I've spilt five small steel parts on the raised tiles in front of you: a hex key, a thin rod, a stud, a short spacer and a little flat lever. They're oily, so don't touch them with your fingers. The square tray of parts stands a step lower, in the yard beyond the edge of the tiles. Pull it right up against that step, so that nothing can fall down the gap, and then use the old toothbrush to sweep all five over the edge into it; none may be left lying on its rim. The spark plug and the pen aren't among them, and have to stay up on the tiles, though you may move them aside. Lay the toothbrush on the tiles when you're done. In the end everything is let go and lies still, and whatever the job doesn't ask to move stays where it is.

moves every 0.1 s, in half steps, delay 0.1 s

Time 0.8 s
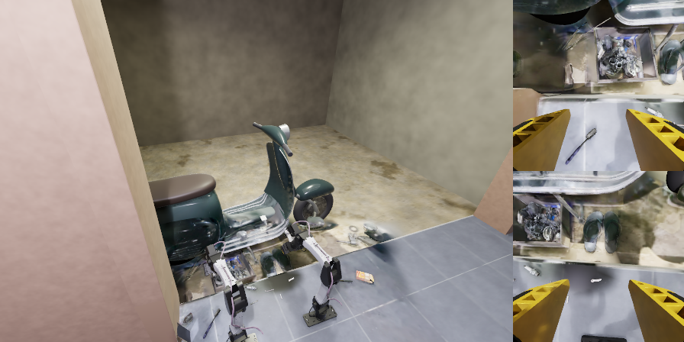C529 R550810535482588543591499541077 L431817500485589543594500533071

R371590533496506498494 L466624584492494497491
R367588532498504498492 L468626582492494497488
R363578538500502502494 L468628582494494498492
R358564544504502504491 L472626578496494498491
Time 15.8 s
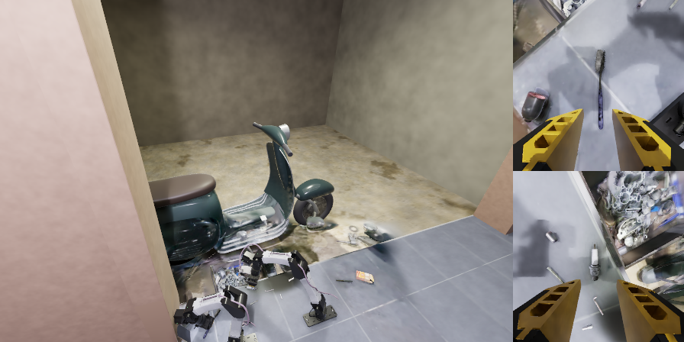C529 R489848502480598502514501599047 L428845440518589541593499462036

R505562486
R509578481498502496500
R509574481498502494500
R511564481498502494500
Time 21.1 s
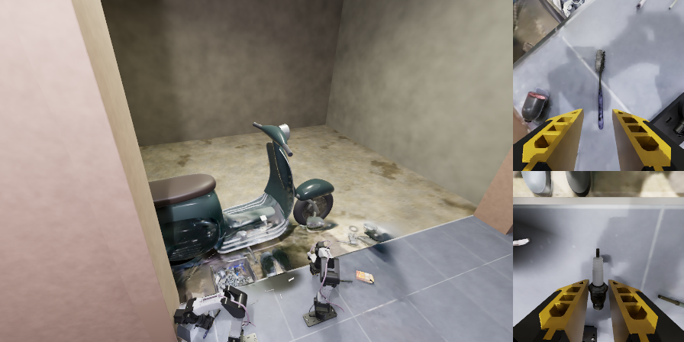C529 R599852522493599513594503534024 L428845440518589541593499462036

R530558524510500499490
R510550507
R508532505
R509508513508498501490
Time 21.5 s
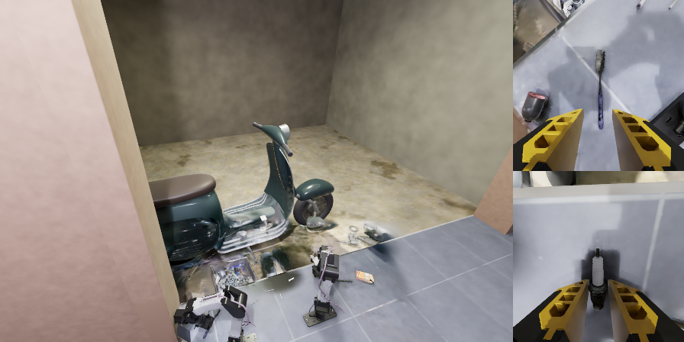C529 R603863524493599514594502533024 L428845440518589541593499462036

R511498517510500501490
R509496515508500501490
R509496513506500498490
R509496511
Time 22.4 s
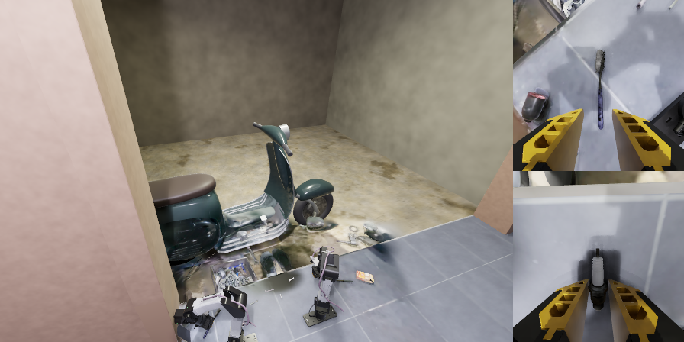C529 R603865525493598517594501533024 L428845440518589541593499462036

R508496507
R508496507
R508496505
R506496504
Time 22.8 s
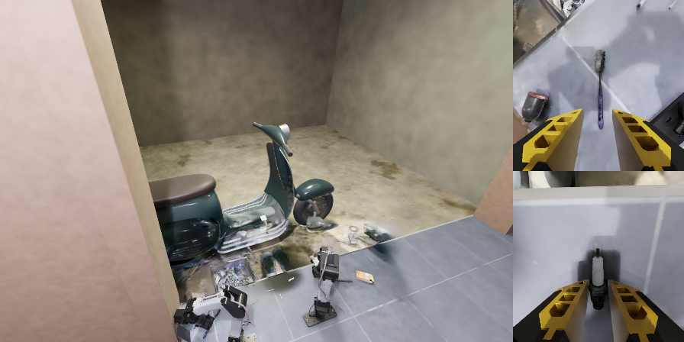C529 R603865525493598517594501533024 L428845440518589541593499462036

R506496504
R506496504
R506496504
R504496504
R504496504
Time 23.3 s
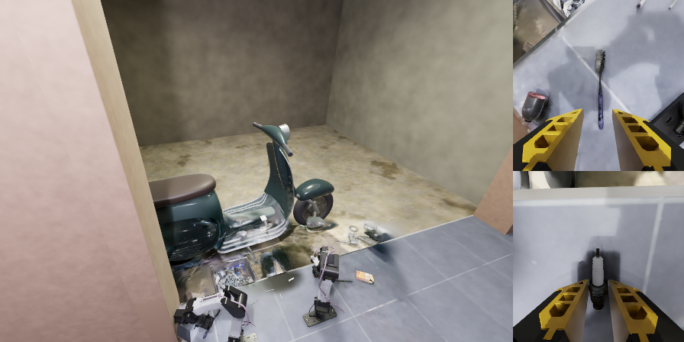C529 R604865526493598518594501533024 L428845440518589541593499462036

R504496502
R504496502
R504496502
R502496504
R500496504
R500496504
R500496504
R500496504
R500496504502500500523
R500496504502500500523
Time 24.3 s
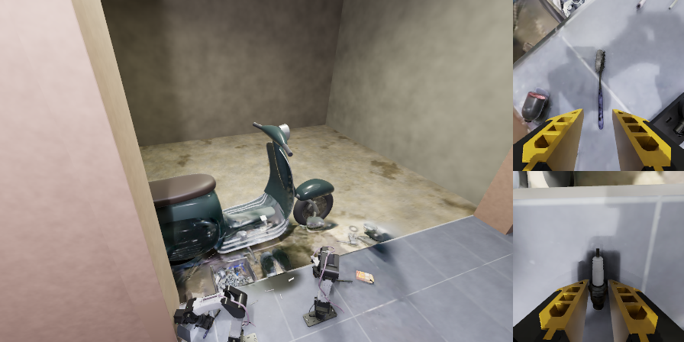C529 R604865526493598518594501533025 L428845440518589541593499462036

R500496504502500500519
R500496504
R498496504
R498498502
R498480502 L500514498
R500462502 L500530498
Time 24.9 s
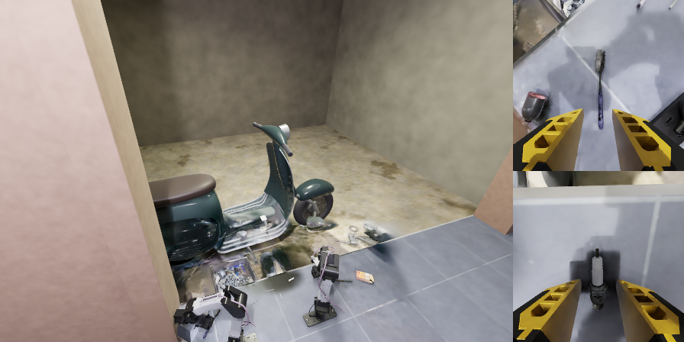C529 R604864526494598517594500533046 L428845440518589541593499462036

R494416506 L502556498
R489378509 L504574496
R461362519514500501500 L508572497498500494500
R430366527518500501500 L510564497498500494500
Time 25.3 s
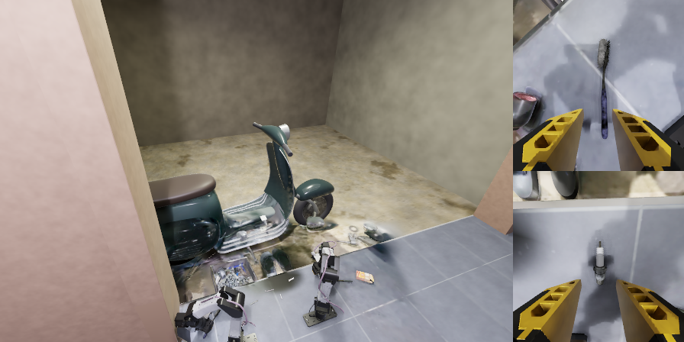C529 R604851525493599516594501533046 L427855440516590541592501462036

R402378521514502505500 L506546498
R392386518512506507500 L508536499
R392388520514510505500 L506522498
R392388518514512505500 L506516498
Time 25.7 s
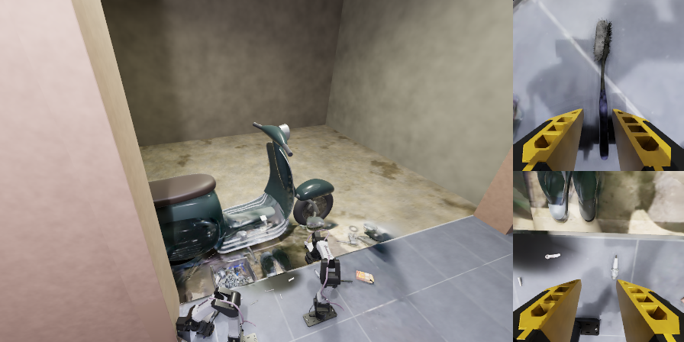C529 R588830530491597523593500538046 L427863440517590541592500462036

R395388516514514505500 L504510498
R396394519512514505500 L504508498
R407412517506514504500 L504508498
R417426516504514504500 L504508498
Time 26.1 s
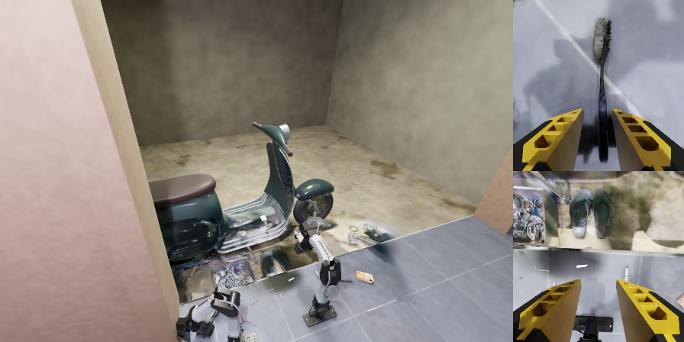C529 R568810533487594532592500538046 L428863440517590541592500462036

R441450512502512502500 L504508498
R459468509502510500500 L504508498
R482490505498510498500 L504508498
R492502501498508498500 L504508498
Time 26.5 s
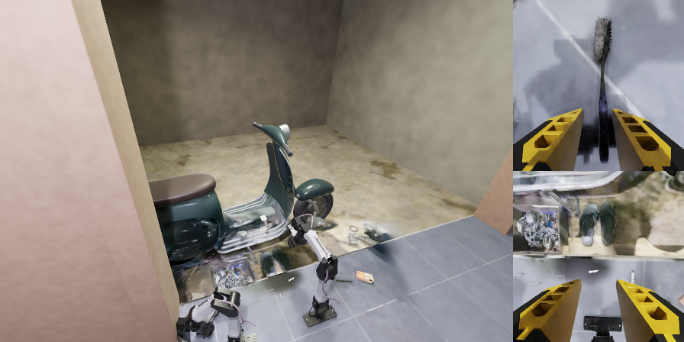C529 R558800535486593535594501535046 L427863440517590541592500462036

R498508500496506498500 L504508498
R498508498 L506508498
R496508498 L506508496
R496508498 L506508496
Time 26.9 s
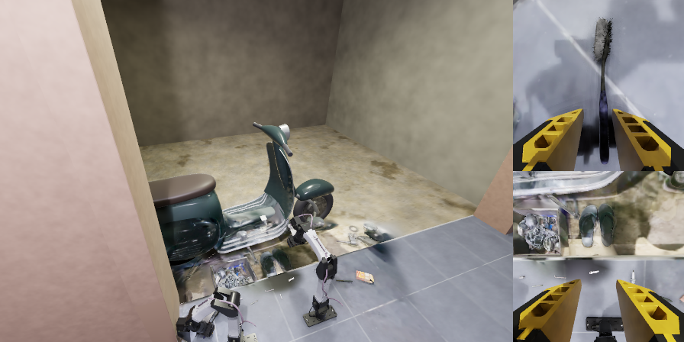C529 R558799535487593535594501533046 L427863440517589541592500462036

R496506498 L506508496
R498504498 L506508496
L506508496
L506508496
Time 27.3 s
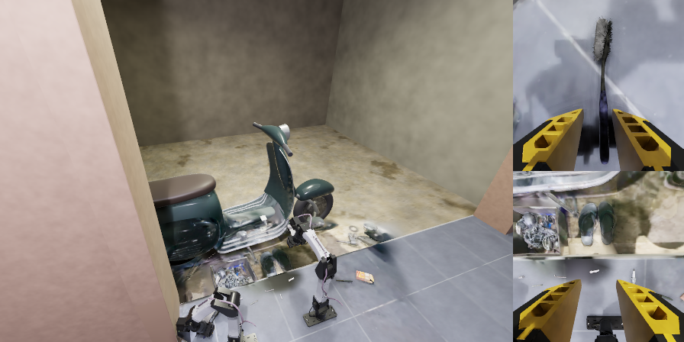C529 R558800535488593534595500532046 L427863440517589541592500462036

L506508496
L506508496
L506508496
L506506496498498496486
L506504496498498496486
L504504496498500496471
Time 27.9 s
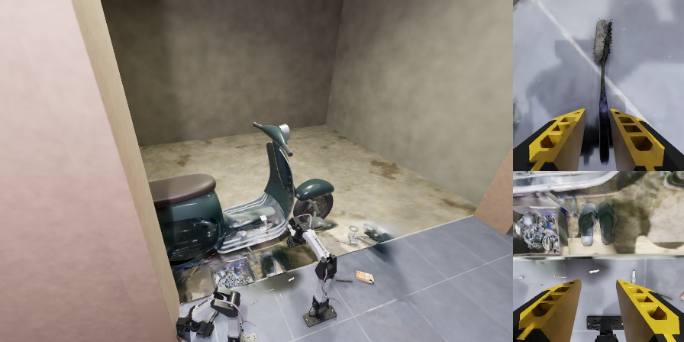C529 R558800535488593534595500532046 L427863440517589542592500462026

L504504494498500498477
L502504494496500498492
L504504494496500498492
L502504494496500498492
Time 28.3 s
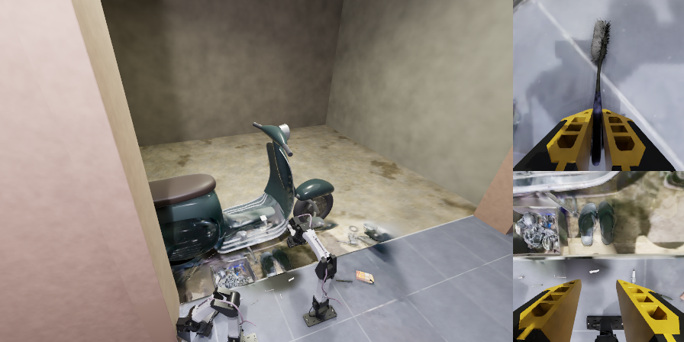C529 R558800535488593534595500532046 L428863440517589542592500462010

L504486494
L502468494
L509430509492510497492
L500394526490522503492
L498404556485542509492
L507434571479554509492
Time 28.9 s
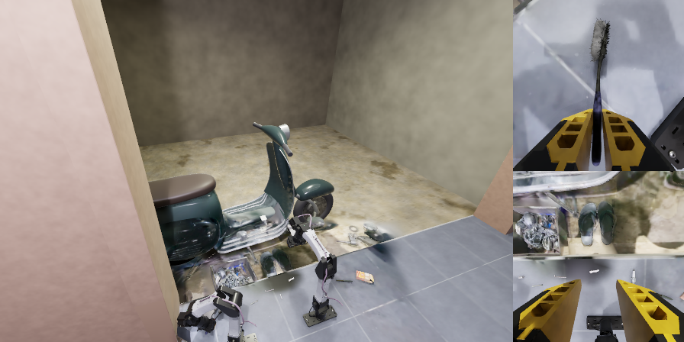C529 R558800535488593534595500532046 L434855442530589535588489453010

L527462576474560500492
L533472575470560494492
L531474576468560494492
L530472578470562496492
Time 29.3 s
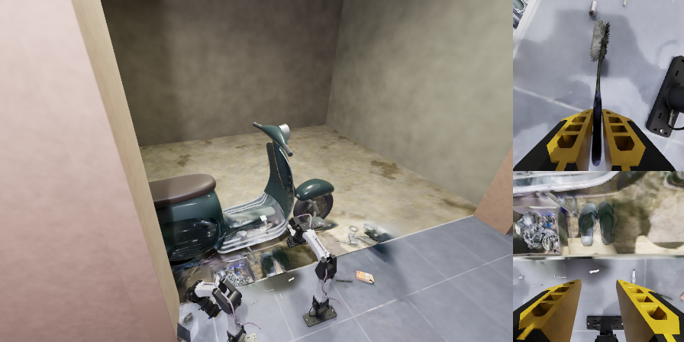C529 R558800535488593534595500532046 L441849455543590507562476425010

L525474574476556498492
L523476570480552499492
L512480553486536501492
L505482540492526503492
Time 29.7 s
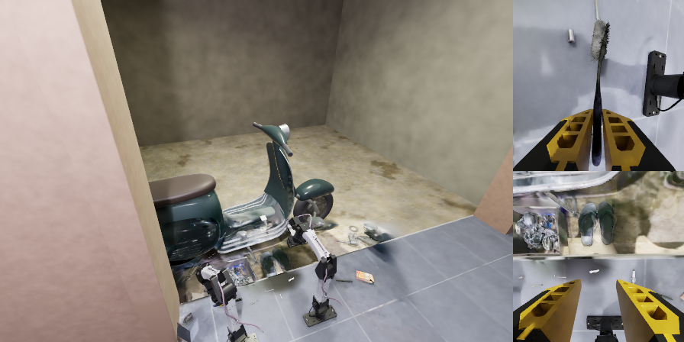C529 R558800535488593534595500532046 L449847466546586478533460415010

L494482524498514504492
L491484515502506504492
L491484511504502504492
L493484512504502502492
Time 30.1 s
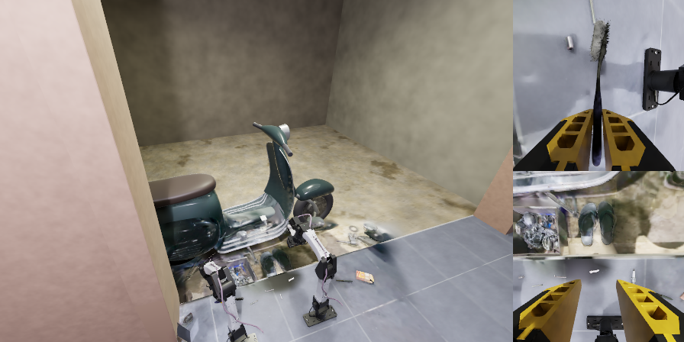C529 R558800535488593534595500532046 L449847468544585471526456414010

L493484512506502502492
L493484512506502502492
L495488510
L498492506
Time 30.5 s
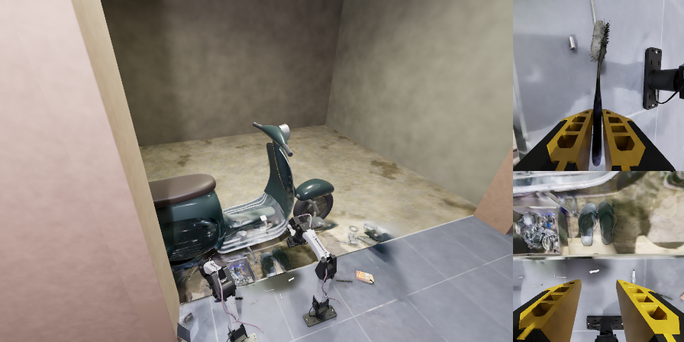C529 R558800535488593534595500532046 L449846469544585471526457413010

L498494502
L500496502
hold
hold
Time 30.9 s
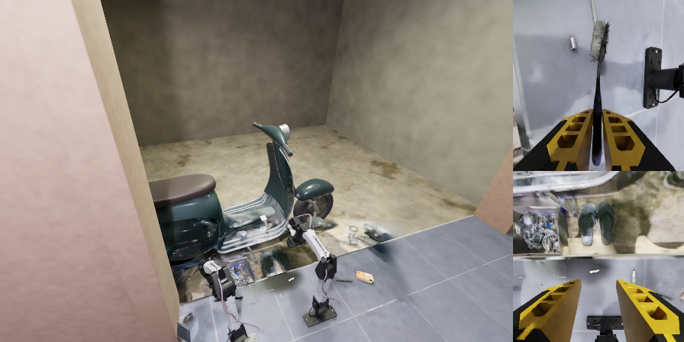C529 R558800535488593534595500532046 L449846470543586472526458413010

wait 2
L502508494
L505520486500498502492
L512550469500494500492
L522574445496490498492
L520574449494490498492
L515562461494490498492
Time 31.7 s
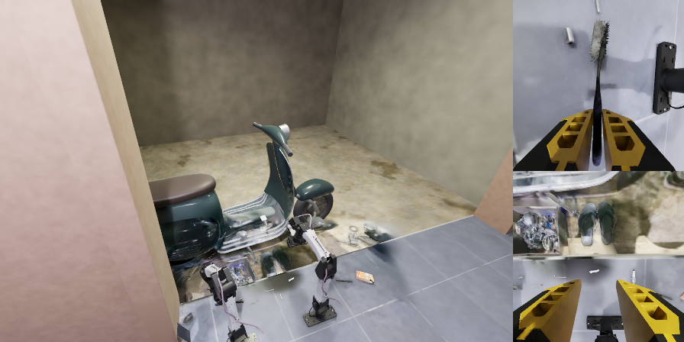C529 R558800535488593534595500532046 L450854467542587474527460412010

L503540492498490498492
L499528512496492498492
L496522532496492498492
L490518551500490498492
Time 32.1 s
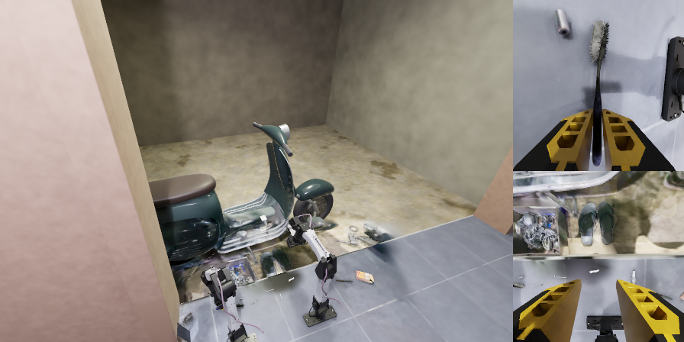C529 R558800535488593534595500532046 L450860466542587475528461412010

L489512569502490500492
L488512579504488500492
L488514587502490498492
L488514589502490498492
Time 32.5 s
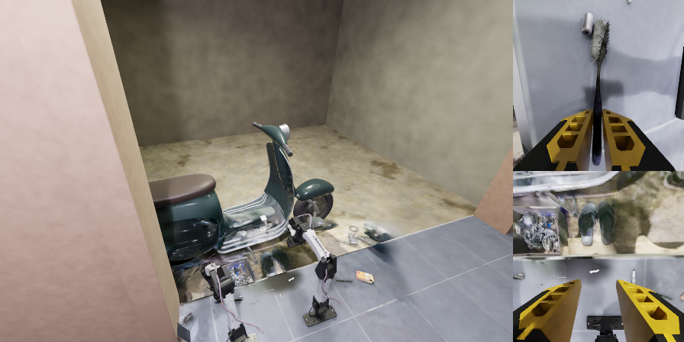C529 R558800535488593534595500532046 L447860478540589477528465411010

L487516591502494498492
L487516591502498498492
L489516591502500498492
L489514591502498496492
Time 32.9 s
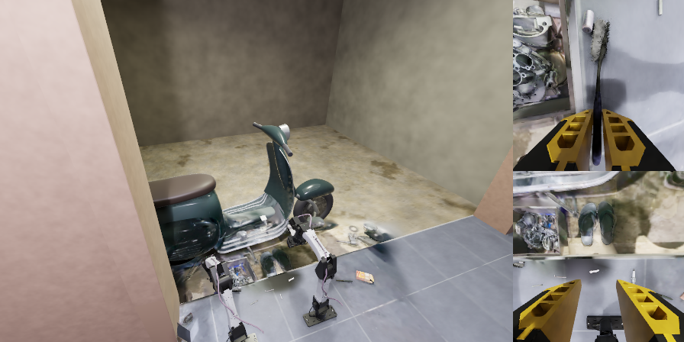C529 R558800535488593534595500532046 L443860493538590480526468409010

L499472566517490483492
L507430543532482472492
L544428473520474473492
L564432424507466482492
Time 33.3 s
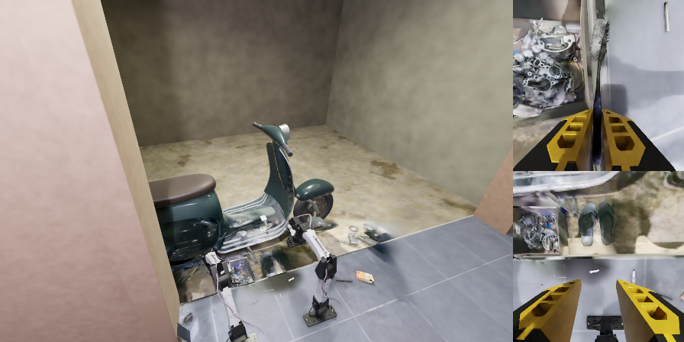C529 R558800535488593534595500532046 L444856502544589486526473407010

L589448380487462487492
L596472367475458490492
L596488361466456494492
L598492359464456495492
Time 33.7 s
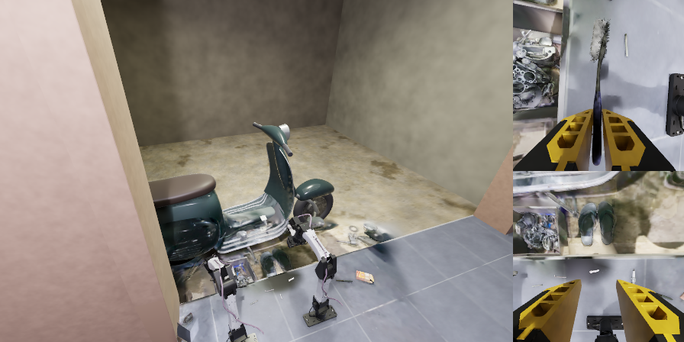C529 R558800535488593534595500532046 L456847483549587489538468413010

L591492374466460498492
L582494386468462498492
L562498416474468496492
L547500437478474496492
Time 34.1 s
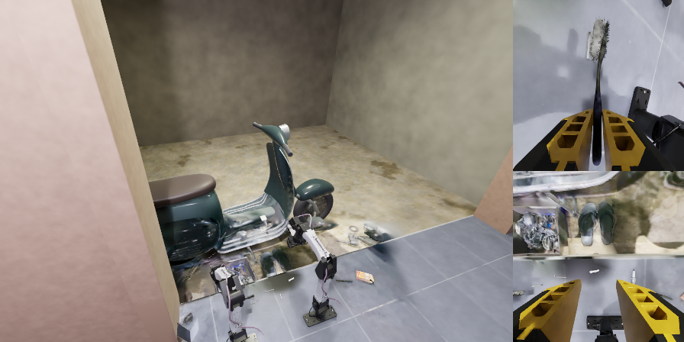C529 R558800535488593534595500532046 L470845463550585484551456426010

L531504466486480495492
L522504480488486493492
L517504489492490493492
L515506491492492493492
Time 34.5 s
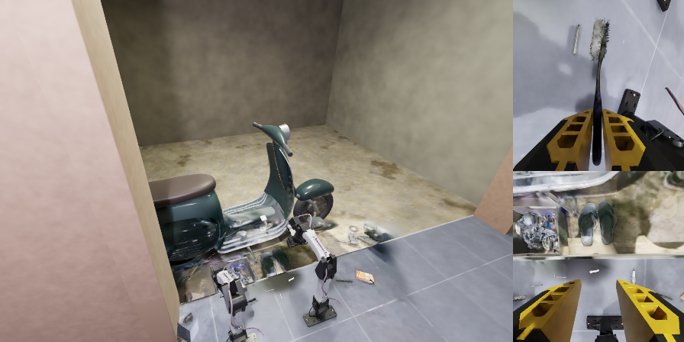C529 R558800535488593534595500532046 L473844458550585483557453432010

L515506491494492494492
L515506491494492494492
L513504493496494494492
L506502496
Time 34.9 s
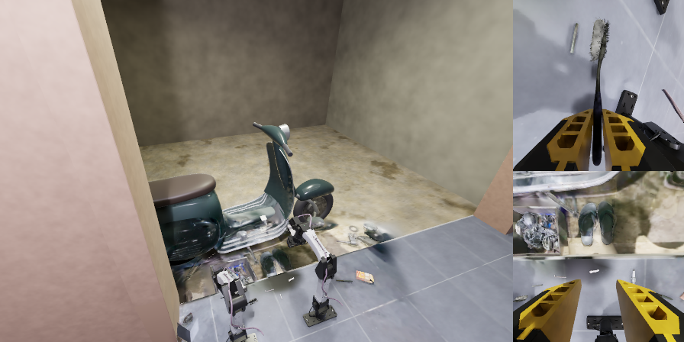C529 R558800535488593534595500532046 L474845457552584482557450435010

hold
hold
hold
hold
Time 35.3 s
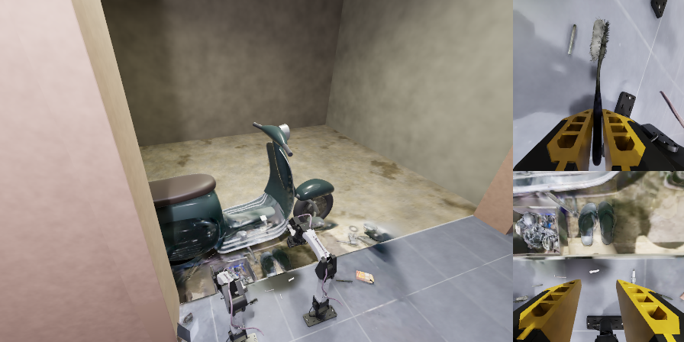C529 R558800535488593534595500532046 L475845456554583482557449436010

hold
L504510496
L509522491
L524546476
L535566464
L535566466
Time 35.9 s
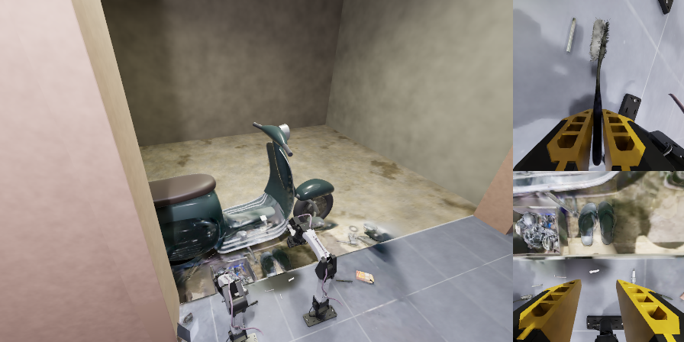C529 R558800535488593534595500532046 L477851455553583484558451435010

L524558476
L504538500
L493524516494500500492
L480514533
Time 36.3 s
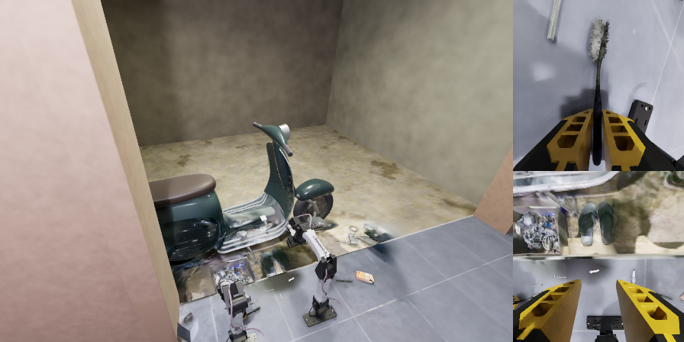C529 R558800535488593534595500532046 L480860452553583484558451435010

L466508550
L453504569
L444504578503500508492
L434504583503500510492
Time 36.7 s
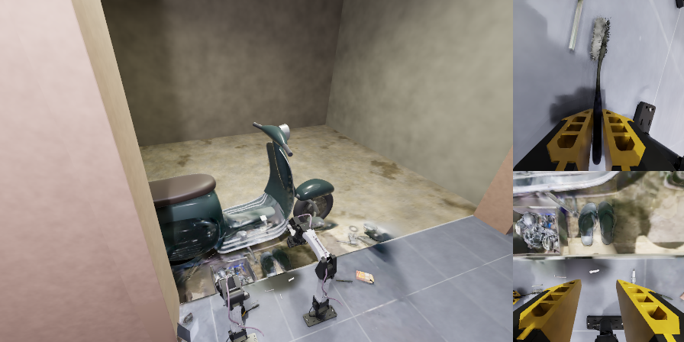C529 R558800535488593534595500532046 L477861459555582483556449435010

L430506581501500510492
L426506581499502510492
L424508579497506510492
L424510579497508510492
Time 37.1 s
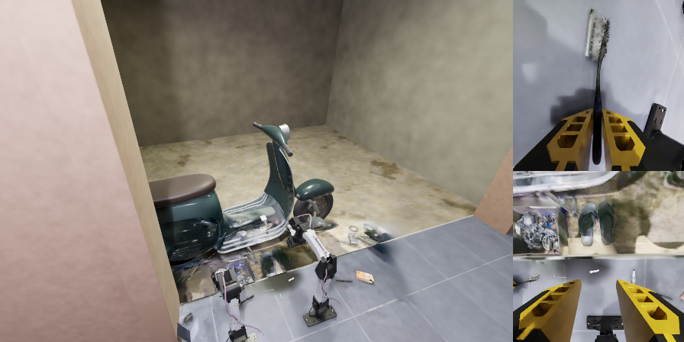C529 R558800535488593534595500532046 L469860472554583485558450436010

L424512579499510512492
L426512577499514512492
L426512575499516512492
L431502571509512513492
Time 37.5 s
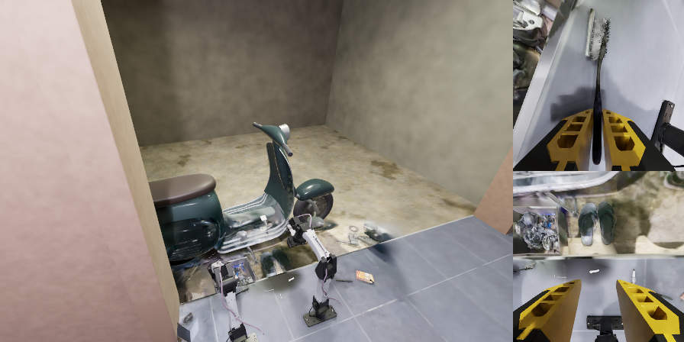C529 R558800535488593534595500532046 L460860486552584483556451433010

L433492567517506513492
L454458547537496515492
L474432532555490516492
L543430493541478509492
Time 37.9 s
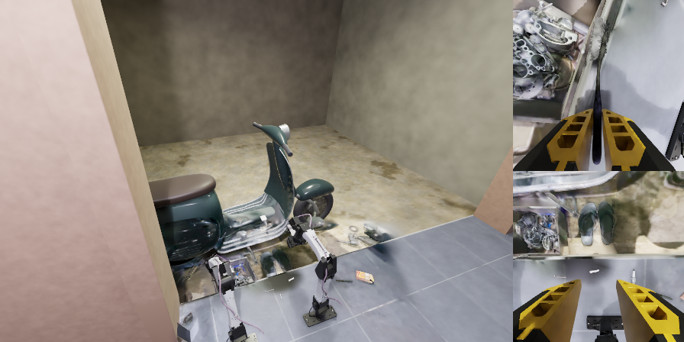C529 R558800535488593534595500532046 L452858497546589495559465427010

L603436465520468497492
L644468444495458488492
L661488441483452483492
L657490439477446480492
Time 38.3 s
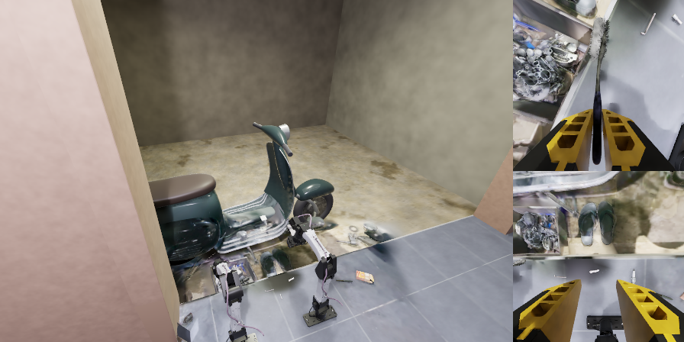C529 R558800535488593534595500532046 L467849491543589514569478431010

L653486441475442480492
L651488441473440482492
L651490439471438482492
L647494436469436484492
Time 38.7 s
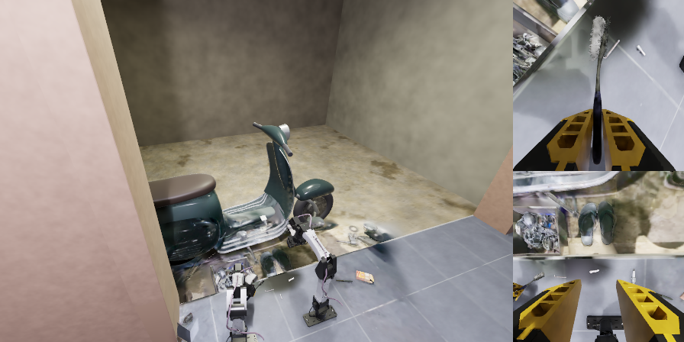C529 R558800535488593534595500532046 L495847481547587518578469446010

L639498438467432488492
L633502441465430489492
L626504445467426492492
L611506456470428496492
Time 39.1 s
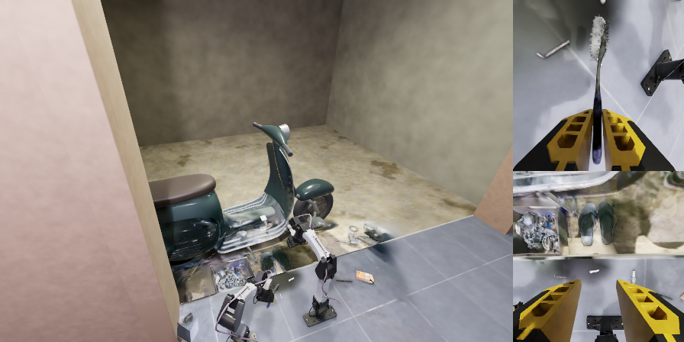C529 R558800535488593534595500532046 L523845469552583517582455465010

L597506465474430498492
L565508489482438503492
L546500507490450503492
L528486526502462500492
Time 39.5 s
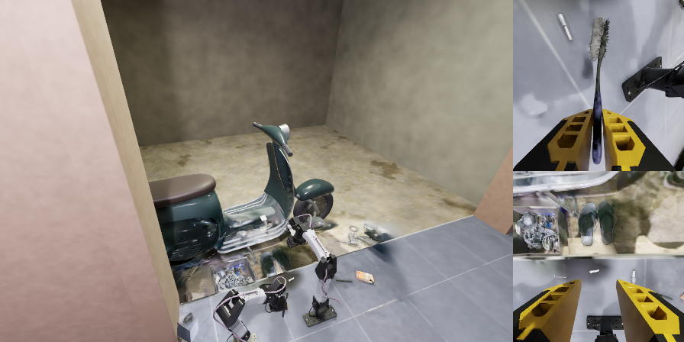C529 R558800535488593534595500532046 L539847458550585516587451492010

L518482529506476500492
L510484529508484501492
L510484527510490501492
L510486525510492503492
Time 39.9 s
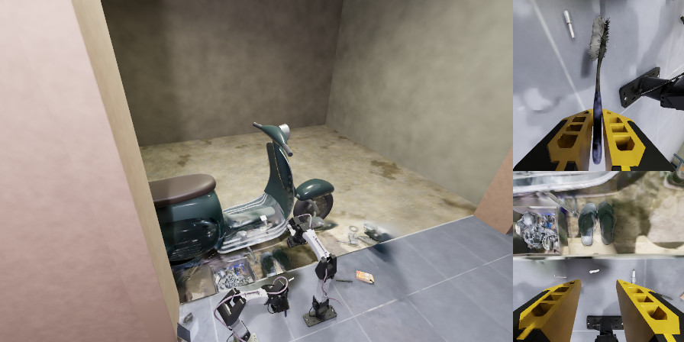C529 R558800535488593534595500532046 L540847458548586519587451502010

L510486525510494503492
L509488521508496503492
L503494512506498502492
L500498506
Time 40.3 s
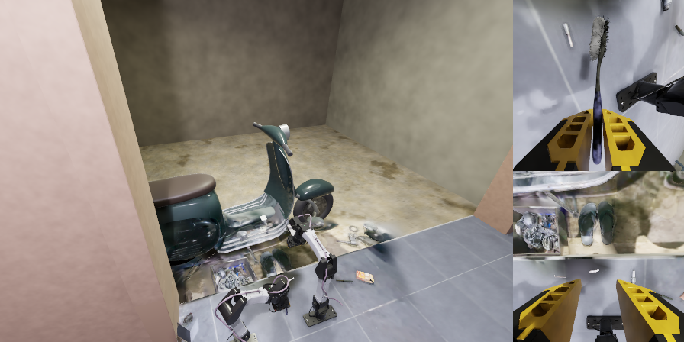C529 R558800535488593534595500532046 L541846461547585523587451503010

hold
hold
hold
hold
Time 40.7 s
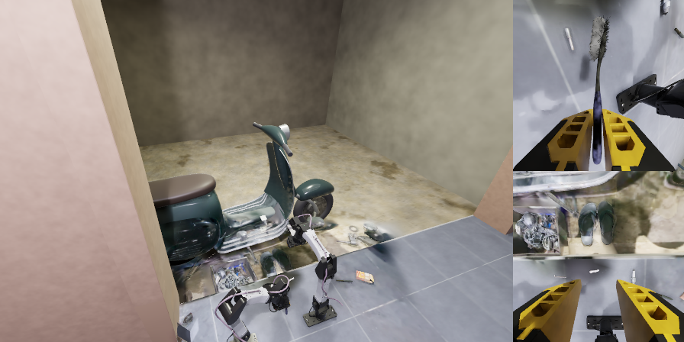C529 R558800535488593534595500532046 L541845462546585524587452503010

L510510499498498498492
L518520499498494498492
L536546501498486500492
L546568503498478502492
L534580500496478506492
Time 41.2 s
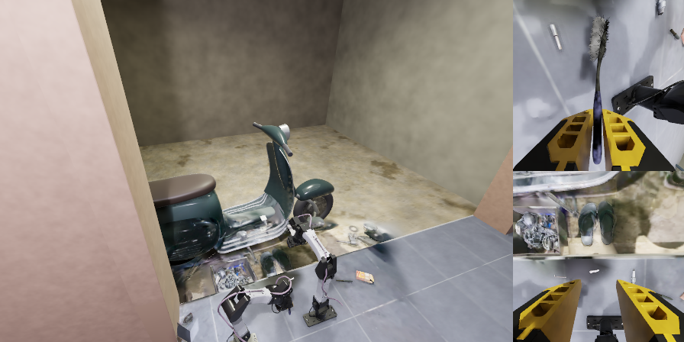C529 R558800535488593534595500532046 L548849462548584526586449503010

L518580501496478506492
L488558501498484504492
L460550497496488506492
L434538491495492508492
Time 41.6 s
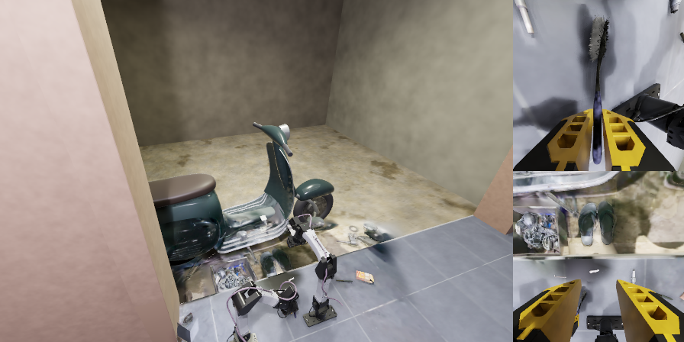C529 R558800535488593534595500532046 L554858463547583530585449510010

L424528493495496508492
L406522493495498508492
L398522491493504508492
L391522486493510508492
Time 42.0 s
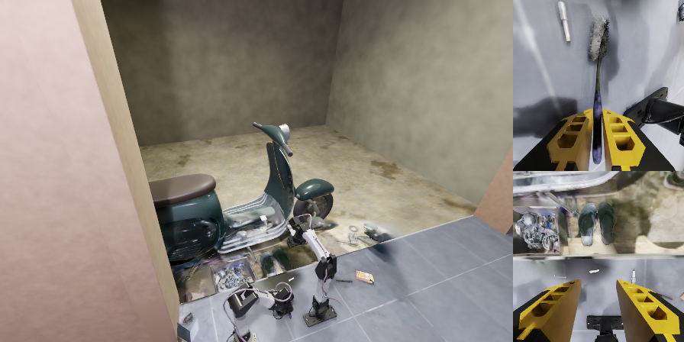C529 R558800535488593534595500532046 L545859464545584532586450512010

L387522482492516505492
L377522481492522505492
L371522479492526505492
L371522477492532503492
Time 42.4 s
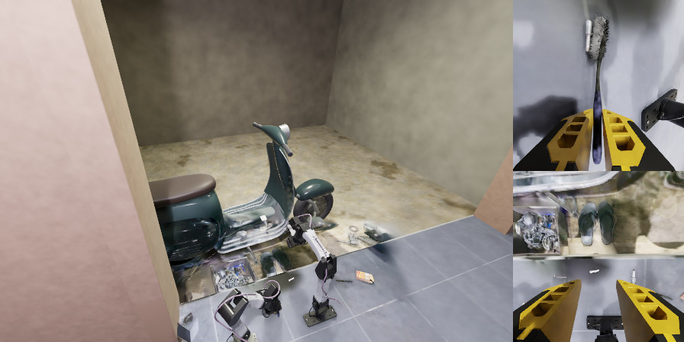C529 R558800535488593534595500532046 L527859466543585530587452511010

L373522477494536502492
L379522477494540500492
L383522480496544500492
L385520486498546500492
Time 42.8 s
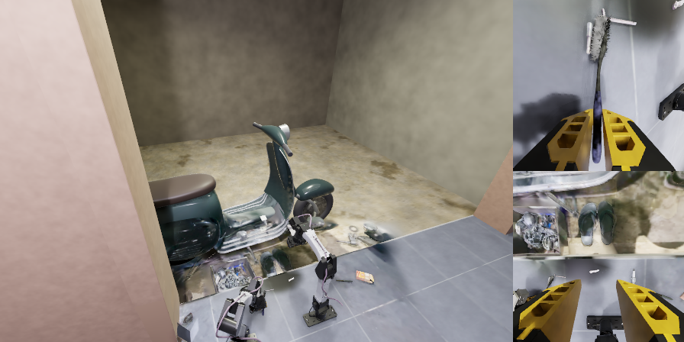C529 R558800535488593534595500532046 L505859467545586523588453504010

L384516500500544500492
L383516510504546500492
L377520513506542506492
L378518519507542511492
